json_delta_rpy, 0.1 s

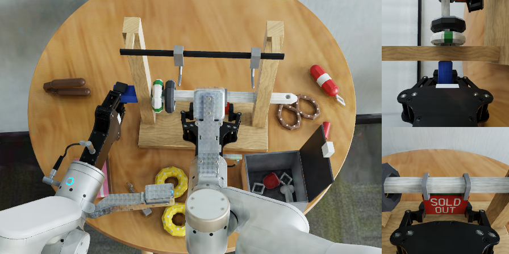R 595 -4 46, 91 -3 -42, -3 -100 0, 58. L 601 145 92, 96 -29 0, 0 0 -100, 22. Camera 150 3 877, 45 3 -89, 2 -100 -2

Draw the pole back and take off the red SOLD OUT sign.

{"right": {"position": {"x": -1.2, "y": -1.6, "z": 0.5}, "rotation": {"roll": 0.0, "pitch": 0.5, "yaw": 0.1}, "grip": 0.68}, "left": {"position": {"x": 0.4, "y": 11.2, "z": 0.5}, "grip": 0.23}}
